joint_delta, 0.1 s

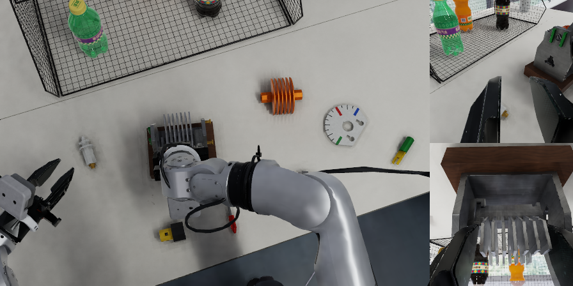R joints -114 -17 104 18 -11 -2 59, 353 35 88, 50 -2 -86, 6 100 1, 55. L joints -17 51 17 14 -34 16 -60, 344 229 127, 72 -66 -20, -67 -74 0, 24. Camera 87 22 917, 31 -5 -95, -17 -99 0

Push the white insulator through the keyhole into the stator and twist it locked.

R474483484459521506527499 L503511504408476592566499
